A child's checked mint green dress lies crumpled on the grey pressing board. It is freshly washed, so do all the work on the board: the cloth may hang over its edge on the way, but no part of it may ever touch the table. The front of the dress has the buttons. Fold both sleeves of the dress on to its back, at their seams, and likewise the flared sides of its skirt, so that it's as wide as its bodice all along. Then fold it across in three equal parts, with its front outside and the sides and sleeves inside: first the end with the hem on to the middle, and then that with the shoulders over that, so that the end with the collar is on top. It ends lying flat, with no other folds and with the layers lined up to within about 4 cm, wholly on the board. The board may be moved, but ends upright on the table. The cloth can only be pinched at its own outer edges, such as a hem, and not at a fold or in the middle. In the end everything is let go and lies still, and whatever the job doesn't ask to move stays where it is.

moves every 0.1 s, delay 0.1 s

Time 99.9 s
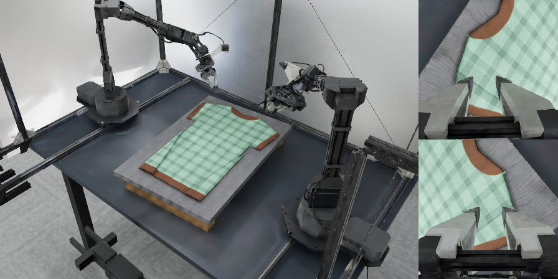C539 R553708553453584528588542522027 L504708589539582459507453412028

R500506483490515491500 L486504497506483511500
R500507483490515491500 L487503497507484511500
R500506484490515491500 L487503498507484511500
R500506484490515491500 L487502497506484511500
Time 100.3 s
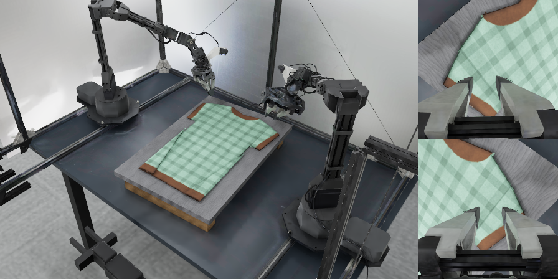C539 R552709548466591525593536496027 L498710587533590472535461415028

R500506484490514491500 L488502498506484510500
R500506484490514491500 L488502498506484510500
R500505484490514491500 L489501498506484510500
R501504485491514491500 L491500497506484510500
